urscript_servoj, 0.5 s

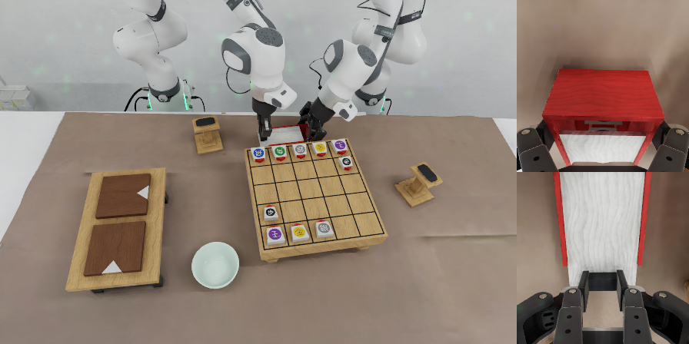R joints 32 -3 18 -136 -1 134 -46, 311 -25 65, 2 -1 -100, 99 15 2, 30. L joints -36 -18 -15 -163 -56 158 -98, 291 104 29, 7 -43 -90, 98 17 -1, 81. Camera 1052 -54 873, -59 1 -81, 0 100 2
servoj([0.5659, -0.0532, 0.3115, -2.3670, -0.0257, 2.3302, -0.8040]) # right
rq_move(167) # right
servoj([-0.6248, -0.3216, -0.2575, -2.8401, -0.9706, 2.7494, -1.7056]) # left
rq_move(19) # left

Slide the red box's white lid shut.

servoj([0.5865, 0.0013, 0.3155, -2.3032, -0.0120, 2.3080, -0.7805]) # right
rq_move(254) # right
servoj([-0.6259, -0.3096, -0.2565, -2.8295, -0.9692, 2.7512, -1.7035]) # left
rq_move(134) # left
